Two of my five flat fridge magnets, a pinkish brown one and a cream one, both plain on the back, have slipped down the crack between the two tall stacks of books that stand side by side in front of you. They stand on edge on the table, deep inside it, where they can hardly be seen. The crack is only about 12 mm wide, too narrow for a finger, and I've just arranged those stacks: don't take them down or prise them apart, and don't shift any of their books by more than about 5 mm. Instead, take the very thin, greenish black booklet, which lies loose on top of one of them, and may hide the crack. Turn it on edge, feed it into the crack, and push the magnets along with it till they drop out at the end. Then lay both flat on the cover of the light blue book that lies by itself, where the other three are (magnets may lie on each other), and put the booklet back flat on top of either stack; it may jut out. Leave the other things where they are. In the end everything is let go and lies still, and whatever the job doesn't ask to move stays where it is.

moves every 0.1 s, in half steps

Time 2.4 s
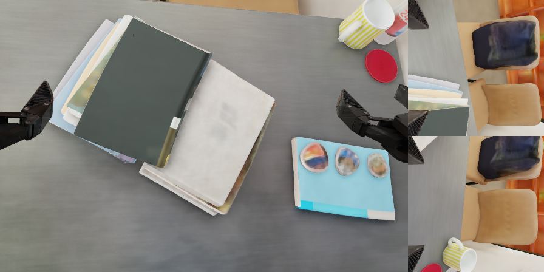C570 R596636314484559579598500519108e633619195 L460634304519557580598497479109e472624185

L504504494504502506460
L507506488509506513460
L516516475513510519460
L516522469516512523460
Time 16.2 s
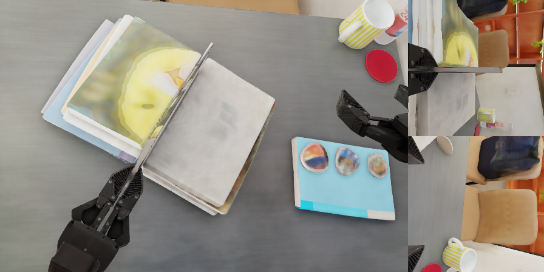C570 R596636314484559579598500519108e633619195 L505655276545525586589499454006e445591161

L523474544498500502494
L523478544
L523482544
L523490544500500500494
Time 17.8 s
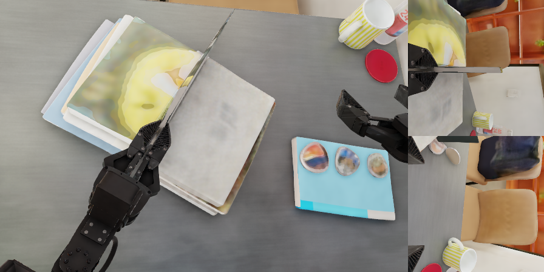C570 R596636314484559579598500519108e633619195 L514653294544527585589499454006e449603168

L505494510
L504494506
L502496502
L502496502
L502496502
L502496502
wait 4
L493478487508500497494
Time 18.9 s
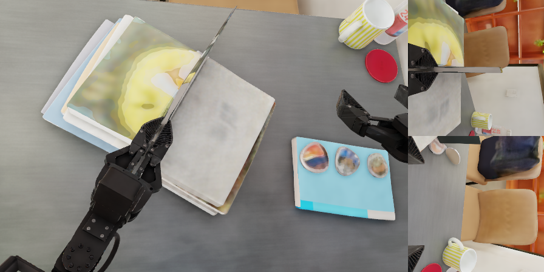C570 R596636314484559579598500519108e633619195 L514651295545525586589500454006e449603168

L486460475515500493494
L479456462515500493494
L475452456515500491494
L473448456519500491494
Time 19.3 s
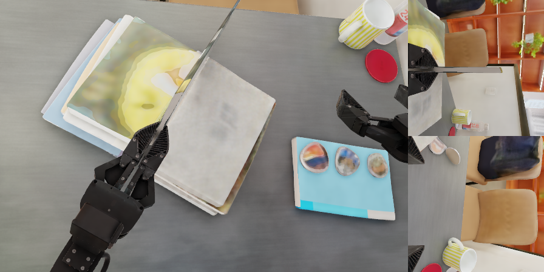C570 R596636314484559579598500519108e633619195 L511639288546510588589500454006e448598163

L473450456519500493494
L472478472517500509494
L473504490516498525494e511494487
L470518504516496533494e515504491
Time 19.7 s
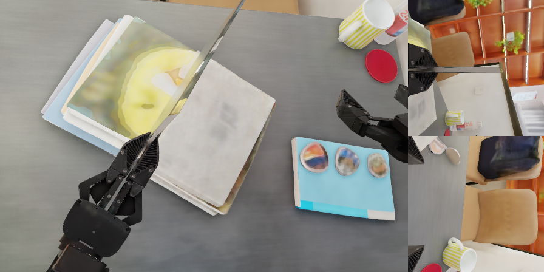C570 R596636314484559579598500519108e633619195 L507634283546502589588515454006e448594160

L471520506516498533494
L471520508515498535494
L469518510517498535494
L469518510517498533494
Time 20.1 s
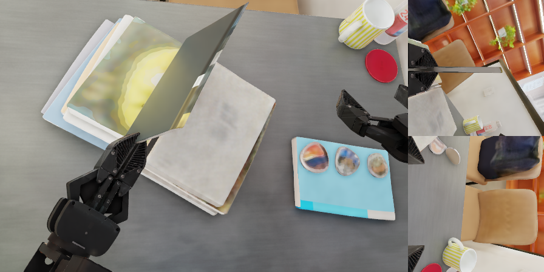C570 R596636314484559579598500519108e633619195 L503637284546503589581541457006e449595160

L469518510517496533494
L471516510517496535494
L471516510517498535494
L469518512516498533494
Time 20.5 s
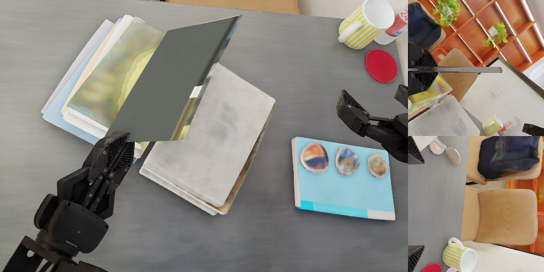C570 R596636314484559579598500519108e633619195 L499641285545503589567565465006e450597161

L469518512517496533494
L469516510517496533494
L467516510517496535494
L467516512517496535494
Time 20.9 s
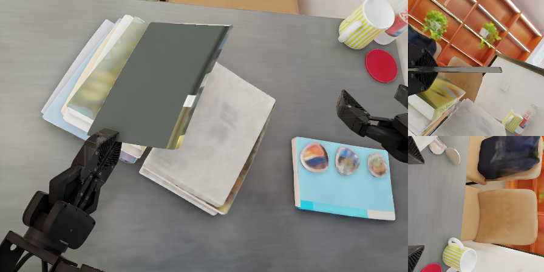C570 R596636314484559579598500519108e633619195 L494644287543502590549584475006e451598161

L469516512517498533494
L469516510517498533494
L467516510517496533494
L469514510517496533494
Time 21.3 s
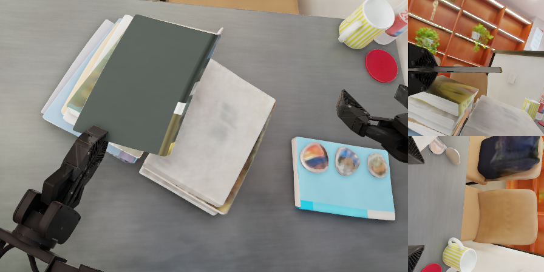C570 R596636314484559579598500519108e633619195 L490648288543501590526595486006e451600162

L469514512517496533494
L469514512517496533494
L471514510516498533494
L477516506510498521494
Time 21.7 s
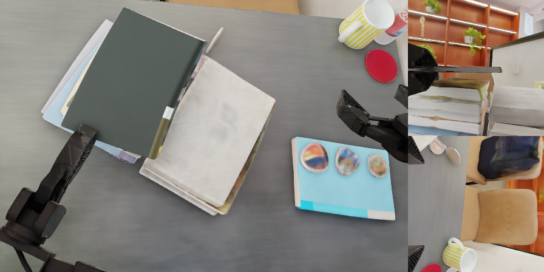C570 R596636314484559579598500519108e633619195 L486651289542501591504600497006e452601163

L484518505505498508494
L490520503504498504494
L492516503
L494512502
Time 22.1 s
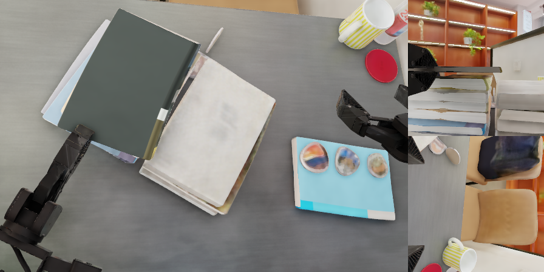C570 R596636314484559579598500519108e633619195 L485654290542500591501600500006e452603165

L494510502
L494512502
L494512502
L496510500
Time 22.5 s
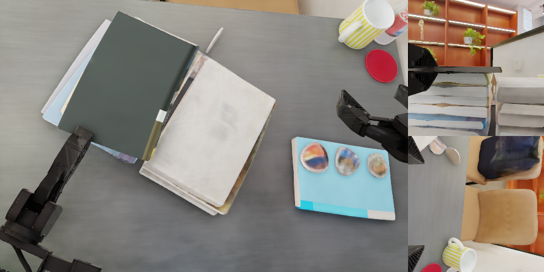C570 R596636314484559579598500519108e633619195 L485657290542500591501600500006e452604166

L496506500
L496504502
L494502502
L494500502
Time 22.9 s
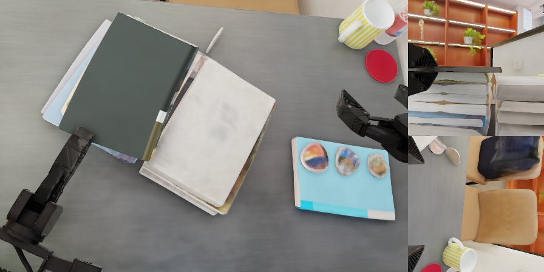C570 R596636314484559579598500519108e633620196 L484657290542500591501600500006e452605166

L496500500
L496500500
L496500500
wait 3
R483512513494502506460 L498500500500500502516
R466524525487502511460 L498500500500500502516
R451526540485502517460e449540586 L500500500500500502514
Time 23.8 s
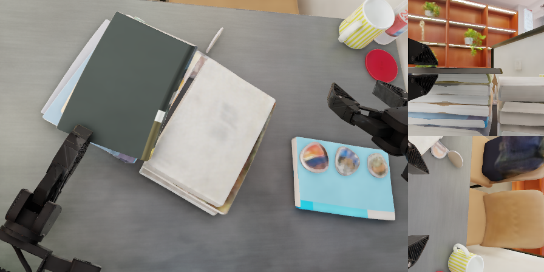C570 R591640316482564575598506518079e627624203 L484657290541500591500600500018e452604166

R448528544483504517460e451530591 L500502500500500500506
R450532544481504515469
R444530546483504517478 L495502490
R442528546483506519490e456508571 L492500479
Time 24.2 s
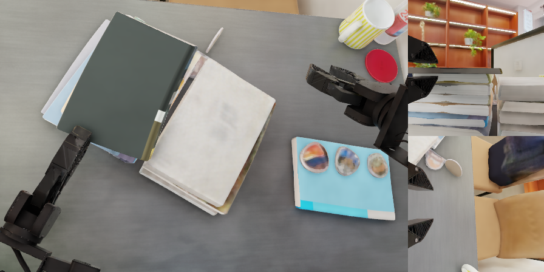C570 R583646323478571567598517514043e616629218 L484657290541499591500600501021e452604166

R443530542481506517500e475500566 L488502471
R466520527487502509500 L491502481
R462518527489502509500 L490502479
R455528533483508511500e491494545 L486500471
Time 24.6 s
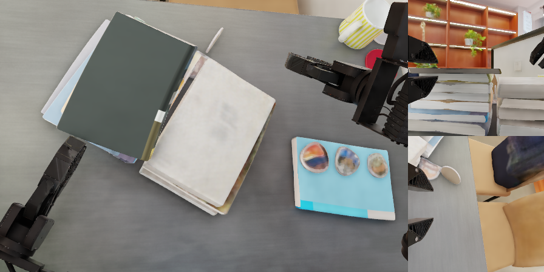C570 R573652331474576559596528506041e611629229 L481657284541499591501600501021e451601163

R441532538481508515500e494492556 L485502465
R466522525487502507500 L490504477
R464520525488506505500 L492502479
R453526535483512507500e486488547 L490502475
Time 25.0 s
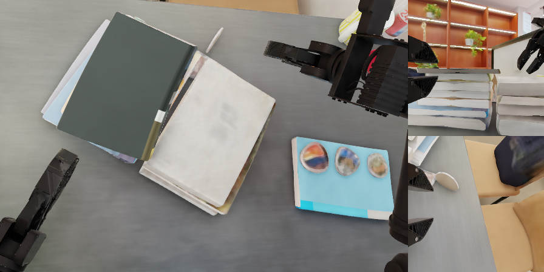C570 R567657336472580553594533499041e609628236 L479657280541499591501600501021e451599161

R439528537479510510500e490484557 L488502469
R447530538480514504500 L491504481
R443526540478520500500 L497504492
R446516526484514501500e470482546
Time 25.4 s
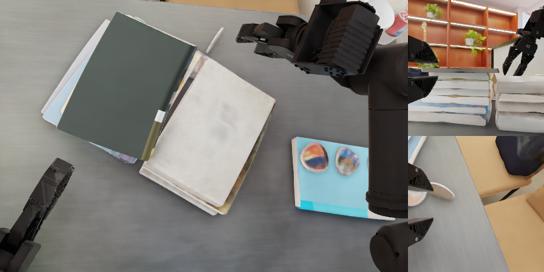C570 R554664344475587542591536480041e601624248 L478657276541499591501600500021e450596160

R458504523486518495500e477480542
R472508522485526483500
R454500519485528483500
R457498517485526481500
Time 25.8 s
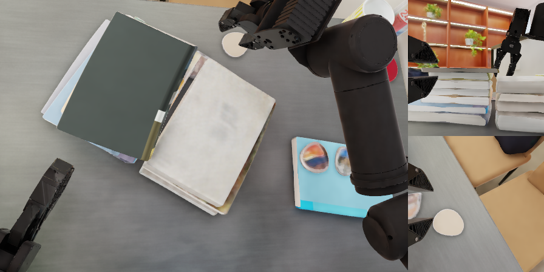C570 R548666348492593535588524459041e596620256 L478657276541499591501600500021e450596160

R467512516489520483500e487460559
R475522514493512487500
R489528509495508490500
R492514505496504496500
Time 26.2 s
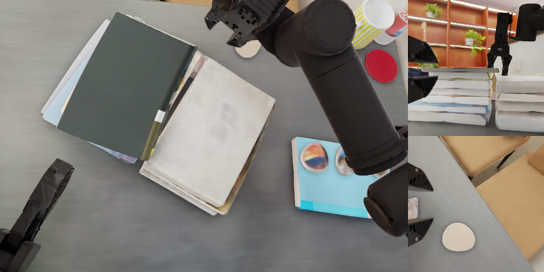C570 R544670349502595531585514450041e594614264 L478657276541500591500600500021e450596160

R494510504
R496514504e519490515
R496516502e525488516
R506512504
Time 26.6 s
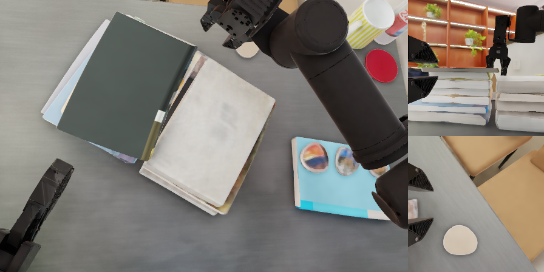C570 R543673350502595530585514449041e596612267 L478657276541500591500600500021e450596160

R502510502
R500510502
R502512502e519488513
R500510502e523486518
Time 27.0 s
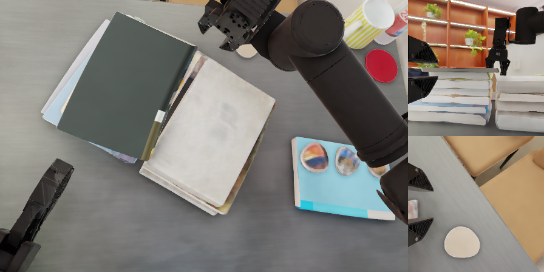C570 R542675350501596529585514449041e597611268 L478657276541500591500600500021e450596160

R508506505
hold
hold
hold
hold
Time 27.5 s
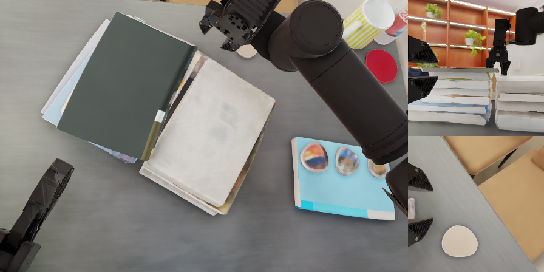C570 R543676350502595530585514450041e599610270 L478657276541500591500600500021e450596160

R518504503494504500533
R536508507488506501533
R557508512480508500525
R569510515476510500509e521458540
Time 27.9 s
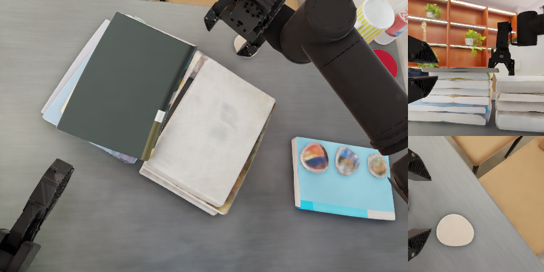C570 R550678350502598518583509445072e600607273 L478657276541500591500600500021e450596160

R567510517478512500500e519452544
R563508521484508497500
R543506513488504499500
R525512508492504499500
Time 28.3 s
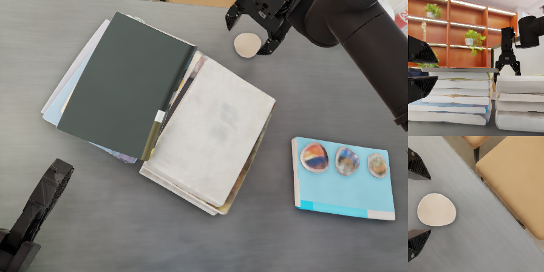C570 R561680353503600507580502440073e601599279 L478657276541500591500600500021e450596160

R512518505494502500500
R504520500
R504514500496500500500e497480514
R502512500e499482512
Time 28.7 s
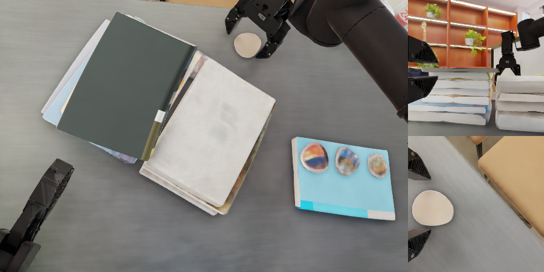C570 R562684353502600503579501439073e599596281 L478657276541500591500600500021e450596160

R512510507
R504512502
R496512498
R496510500
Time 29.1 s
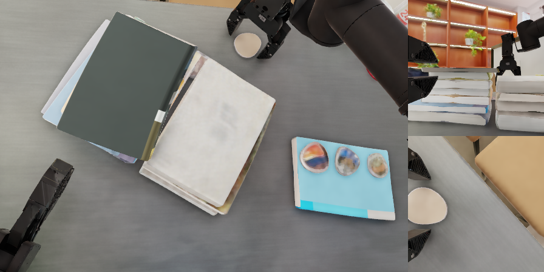C570 R563686353503600504579500439073e598595282 L478657276541500591500600500021e450596160

R498508500
R498504500
hold
R496500500e508498501
